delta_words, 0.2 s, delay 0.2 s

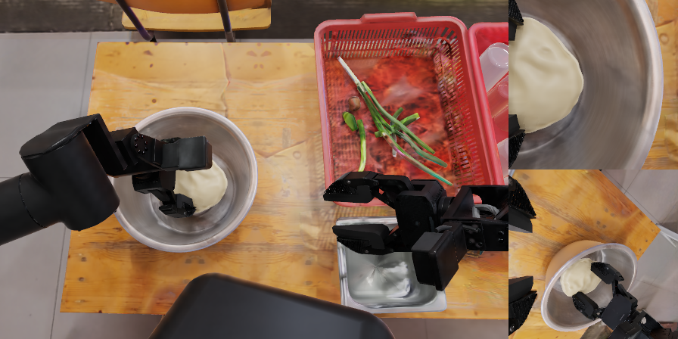R 108 649 127, -76 63 14, -28 -52 81, 47. L -137 807 220, 34 94 5, 3 5 -100, 69. Camera 852, -2 96 29, 100 2 0

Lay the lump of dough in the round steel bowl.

R right 0 open 1 L left 1 down 20 near 1 tipaway 0 close 39
